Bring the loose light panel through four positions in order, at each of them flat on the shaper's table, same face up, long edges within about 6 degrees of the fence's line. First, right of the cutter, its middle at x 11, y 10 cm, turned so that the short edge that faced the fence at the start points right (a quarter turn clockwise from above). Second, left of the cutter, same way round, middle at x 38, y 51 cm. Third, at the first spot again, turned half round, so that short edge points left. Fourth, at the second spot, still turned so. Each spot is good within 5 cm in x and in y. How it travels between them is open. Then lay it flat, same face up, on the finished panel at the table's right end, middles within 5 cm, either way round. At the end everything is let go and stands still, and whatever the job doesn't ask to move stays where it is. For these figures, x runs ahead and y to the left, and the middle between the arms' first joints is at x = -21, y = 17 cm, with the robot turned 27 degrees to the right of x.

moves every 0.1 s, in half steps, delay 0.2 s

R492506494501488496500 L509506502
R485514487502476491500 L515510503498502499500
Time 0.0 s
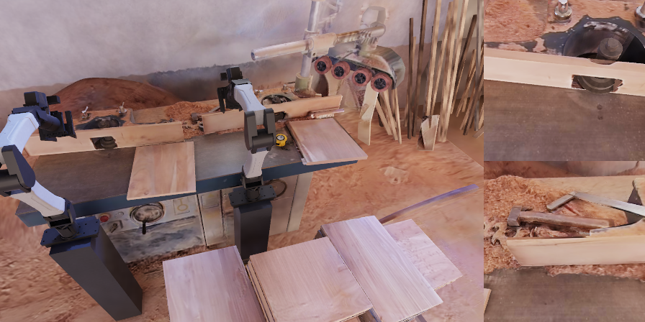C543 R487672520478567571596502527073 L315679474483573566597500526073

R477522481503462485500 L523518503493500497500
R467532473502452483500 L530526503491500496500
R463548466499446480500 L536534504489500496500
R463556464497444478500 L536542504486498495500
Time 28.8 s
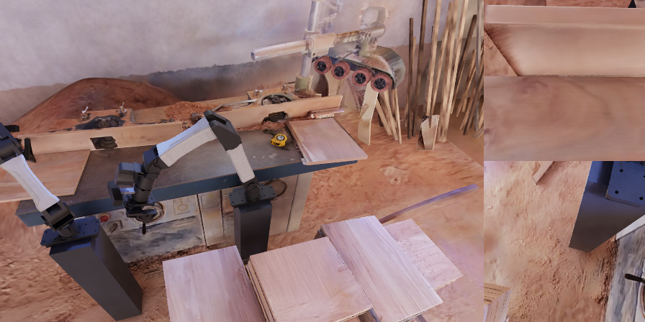C543 R410706394456587477449498586074 L250718478492578561599499515073

L478554503502500489500
L480556503502500489500
L480554503500500490500
L488552501500500490500
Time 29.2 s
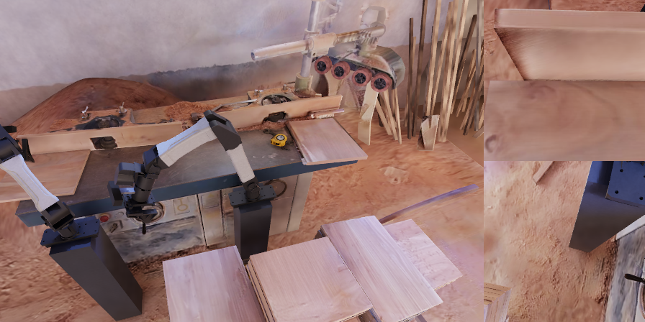C543 R410706394456587477449498586074 L247719479493577564599498514073

L492552502498500490500
L499554502498500490500
L498554500496500491500
L500500500500500500500
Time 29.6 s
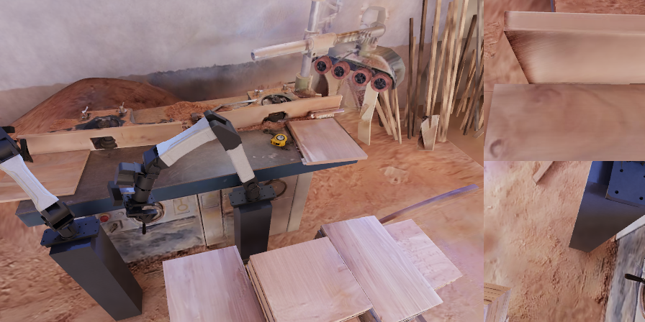C543 R410706394456587477449498586074 L245720480493576565599497514073

L500500500
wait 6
R504498507 L478496495503500497500
R506500515502496500500 L455494492507500494500
R509502520502494500500 L429492488510498489500
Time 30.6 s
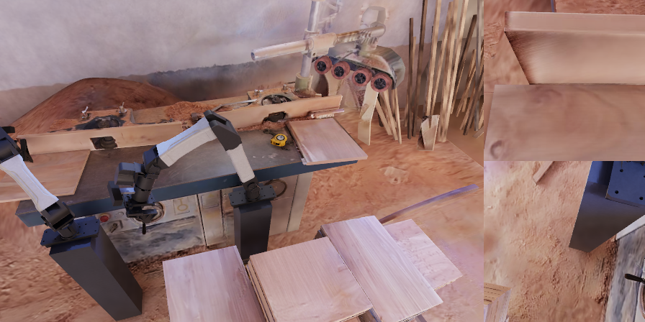C543 R410706394456587477449498586074 L245720480493576565599498514073

R512504524504492499500 L419514480510498483500
R512506524503492497500 L447552476502500475500
R515506529503492497500 L465584475498502467500
R520504534503490497500 L471592480500504465500
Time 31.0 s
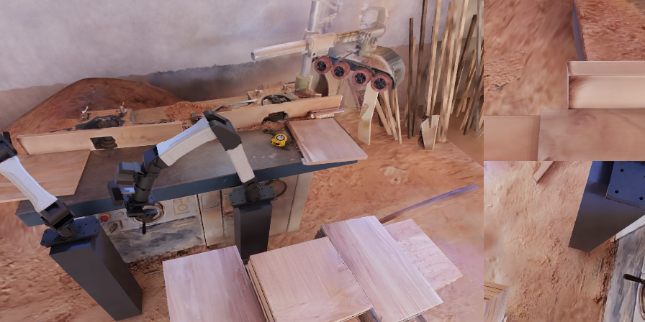C543 R410707395457587477448497585074 L230708481486568572599503516073

R527504543505488497500 L476598485499504469500
R530498548505486497500 L485604481498502474500
R530490550506484499500 L506604480494502477500
R531484552506482499500 L516598488493502479500
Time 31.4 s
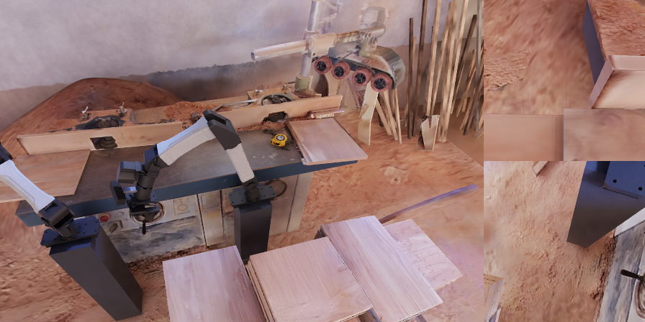C543 R411709400460589477445496583074 L221713480491566575599496516073

R533484554506480501500 L519592493494502483500
R536486557506478499500 L519592495494502485500
R539488559508478498500 L522598497496502484500
R539488559508478498500 L524604496494502485500
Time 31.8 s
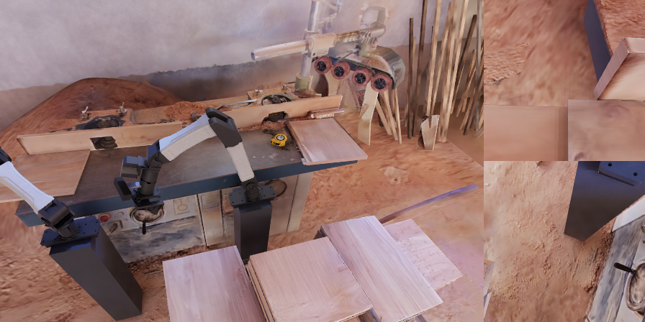C543 R413710407463590477440495580074 L220718479492567574599494516073

R539488559508476498500 L523604494494502485500
R540490558507476496500 L520602497497502486500
R539492559507476496500 L532598497494500485500
R540492556507476496500 L549598497492500481500
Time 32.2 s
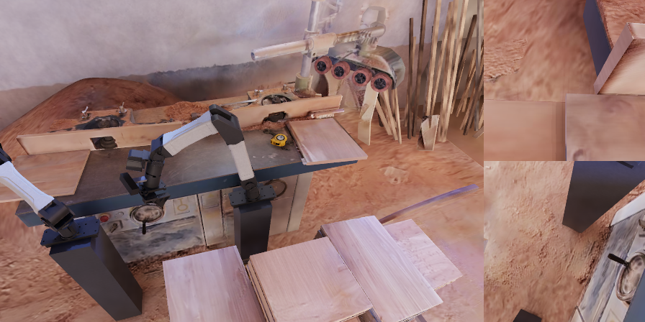C543 R417710416466592478434494575074 L221722478493567574599493516073

R540494556508476498500 L572594493486498477500
R540492554508476498500 L588578498484498477500
R539490550508478498500 L602560505484502475500
R536490547506478499500 L629568507478506466500
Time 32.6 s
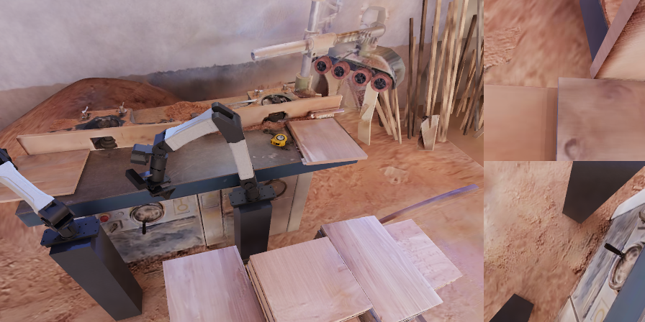C543 R420711425471593479427493568074 L224729477495568573598490516073

R532492538504482499500 L627570505477506462500
R531494536504482499500 L634564493473506463500
R531496536506482499500 L645564486469506464500
R529494526504486499500 L634564483471506464500
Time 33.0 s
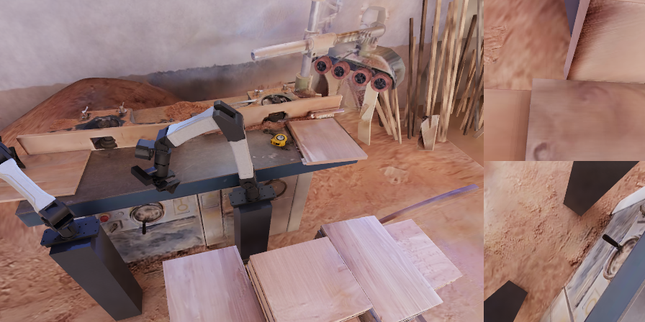C543 R423712432474594479422492563074 L233729480498569572598489514072

R526494523502486500500 L634564483470506462500
R527492527502486501500 L637564480467504463500
R529494534504484501500 L654556472463504464500
R527496527504488499500 L642556473465504463500
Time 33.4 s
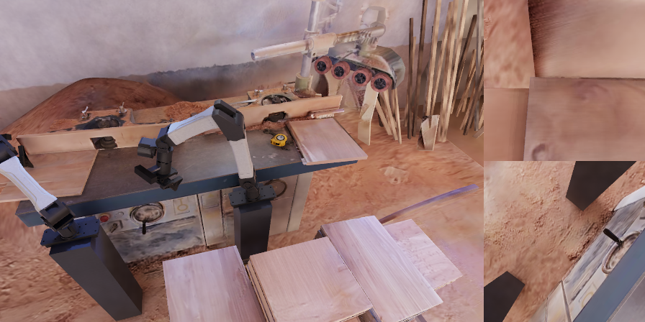C543 R424713436477595480419492558074 L242729481501573568599489511074

R524494523504488499500 L637558472465504465500
R524494525504488501500 L637558472466502467500
R529496534504486499500 L646554466464502469500
R527498529504490499500 L632556469466502469500
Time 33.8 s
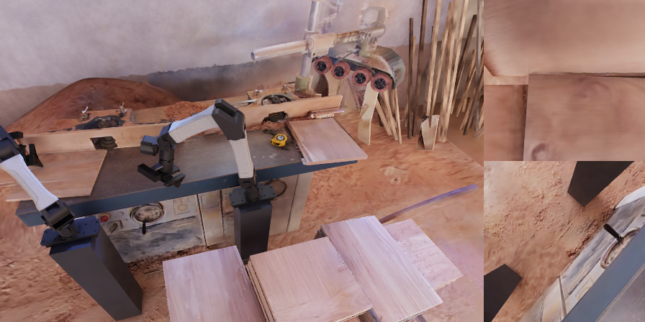C543 R426714440478596480416492554074 L253729482504578563599488509074

R524496523504488499500 L627556470466502469500
R524496525504486499500 L628554468466502471500
R529494534506486499500 L643554462463502474500
R527498529504488499500 L633556462465502473500
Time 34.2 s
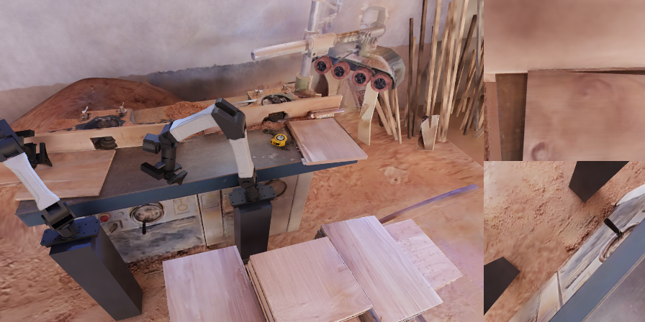C543 R427715445480596481414492551074 L263730483506582558599487507074

R528500524504488499500 L627556464465502473500
R528500524504486499500 L625554462465500473500
R529500534506486499500 L636554458463500476500
R525498527504490499500 L625552456465500475500
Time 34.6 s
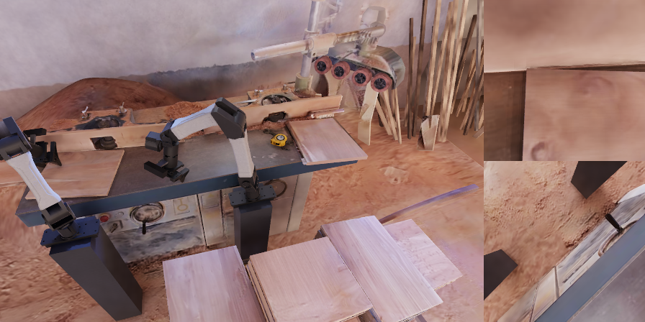C543 R429716449481597482412492546074 L274730484508585553599488505074

R524500523504490499500 L623550455465502475500
R526502523505488497500 L622552453465500475500
R528504532505486497500 L632548450464500478500
R529504534507486496500 L639550453464500478500
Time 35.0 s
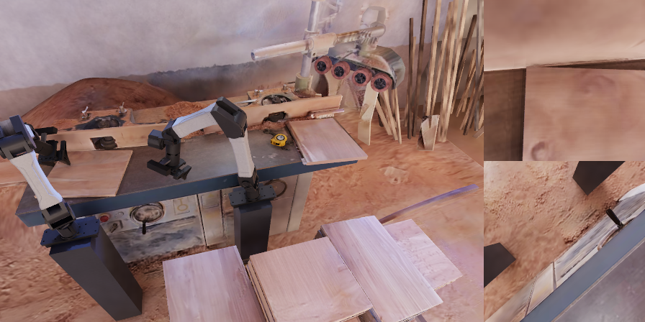C543 R430716453482597482410491543074 L284730485509587548599488503074

R531508534507486496500 L648552455464502478500
R530510532507486494500 L645550453466500477500
R530512530507488494500 L632552450467498481500
R527514529507490494500 L632550450467498481500
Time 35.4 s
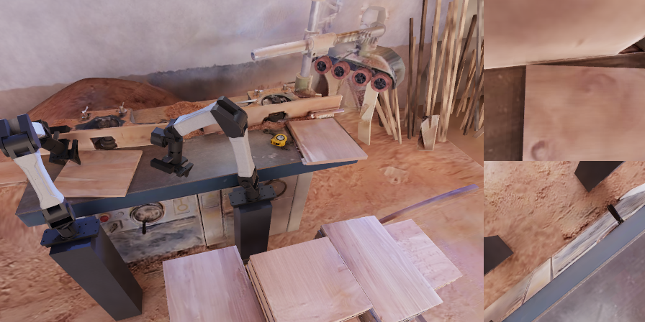C543 R432717457483597483408491538074 L297730487510589544599488500074

R527518527507490494500 L633552452467498483500
R526522525507490494500 L639556455467498483500
R521522520507492494500 L627556454468498485500
R516526517507494494500 L628558451469500481500
